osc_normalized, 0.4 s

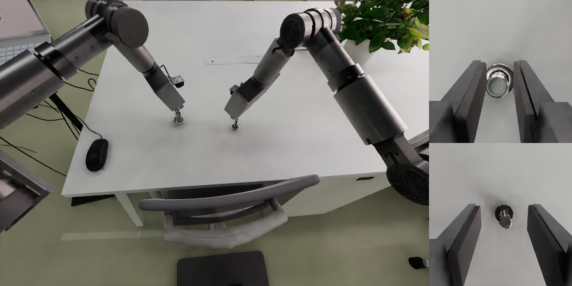R 606 -36 86, 20 18 -96, 68 -73 0, 28. L 646 147 97, 16 -33 -93, -89 -45 1, 15. Camera 207 97 560, 52 -9 -85, -10 -99 5

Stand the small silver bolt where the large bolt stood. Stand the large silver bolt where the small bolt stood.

[0.000, 0.000, 0.000, 0.000, 0.000, 0.000, 0.30, -0.016, 0.081, 0.000, 0.001, -0.011, -0.036, 0.62]
